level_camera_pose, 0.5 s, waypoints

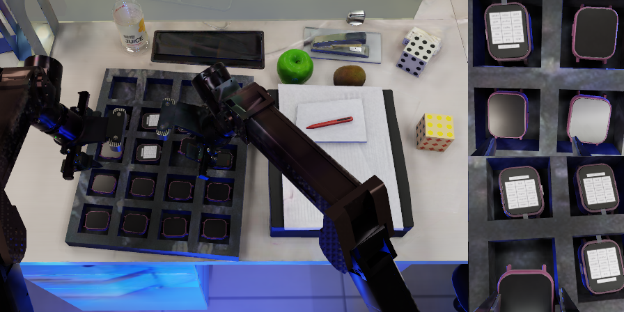R -84 849 444, -49 86 14, 15 -7 99, 38. L -265 841 429, 33 94 4, -7 7 -100, 50. Camera 914, 0 90 45, 100 1 0
R479712361451586514515493599038 L434710357533594504493507400050

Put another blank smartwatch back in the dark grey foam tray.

R475713361450586509508493599028 L434710357533594504493507400051
